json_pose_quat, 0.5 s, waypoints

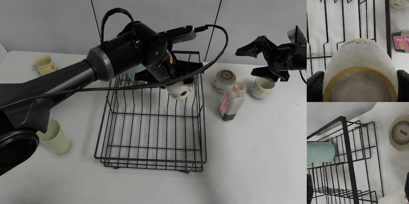R 473 -268 201, 46 61 -65, -13 -68 -72, 85. L 381 -61 207, 32 -32 -89, -3 -94 33, 62. Camera 2 -28 686, 55 4 -84, 7 -100 0
{"right": {"position": [0.473, -0.268, 0.201], "rotation": [0.371, -0.895, 0.151, -0.194], "gripper": 0.085}, "left": {"position": [0.381, -0.061, 0.207], "rotation": [0.168, 0.972, 0.012, 0.165], "gripper": 0.062}}

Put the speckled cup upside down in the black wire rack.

{"right": {"position": [0.457, -0.339, 0.161], "rotation": [0.203, -0.941, 0.042, -0.269], "gripper": 0.086}, "left": {"position": [0.364, -0.056, 0.173], "rotation": [0.056, 0.983, 0.011, 0.172], "gripper": 0.050}}
